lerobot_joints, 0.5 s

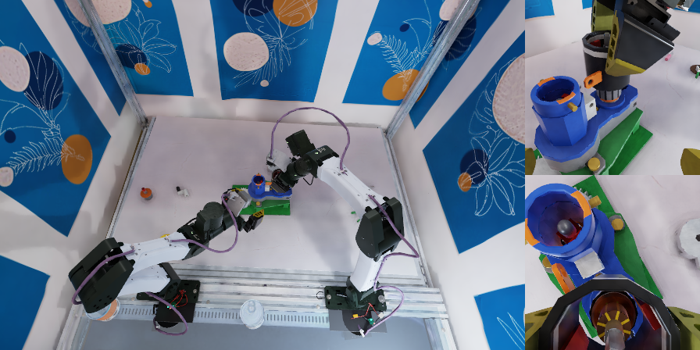R joints 31 104 93 -53 -14 -28, 358 -46 173, 23 44 -87, 89 -46 0, 60. L joints -45 66 21 32 -1 0, 257 51 169, 69 -68 -25, -71 -71 0, 88. Camera -165 18 991, 55 0 -84, 4 -100 3
{"right_j1.pos": 31.0, "right_j2.pos": 103.9, "right_j3.pos": 93.2, "right_j4.pos": -52.6, "right_j5.pos": -14.5, "right_j6.pos": -27.9, "right_grip.pos": 64, "left_j1.pos": -45.2, "left_j2.pos": 66.1, "left_j3.pos": 21.1, "left_j4.pos": 31.9, "left_j5.pos": -0.8, "left_j6.pos": -0.1, "left_grip.pos": 95}

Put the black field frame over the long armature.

{"right_j1.pos": 30.4, "right_j2.pos": 104.5, "right_j3.pos": 90.3, "right_j4.pos": -49.9, "right_j5.pos": -15.4, "right_j6.pos": -29.9, "right_grip.pos": 51, "left_j1.pos": -45.2, "left_j2.pos": 66.1, "left_j3.pos": 21.1, "left_j4.pos": 31.9, "left_j5.pos": -0.8, "left_j6.pos": -0.1, "left_grip.pos": 95}
